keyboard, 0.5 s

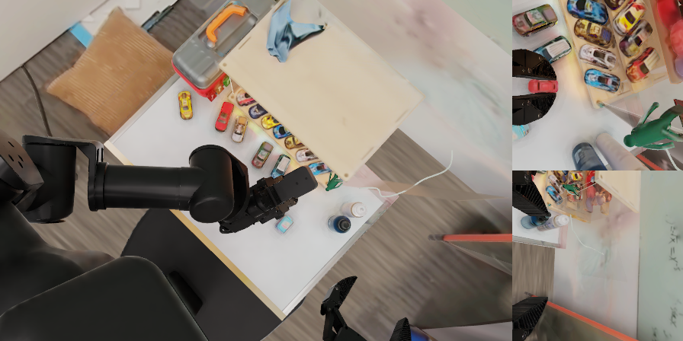R 215 840 -147, 53 58 62, 77 -2 -63, 105. L 66 1060 52, 39 90 20, 46 0 -89, 18. Camera 1097, -1 100 9, 100 1 0

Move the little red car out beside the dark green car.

L> a5 r9 e1 x14
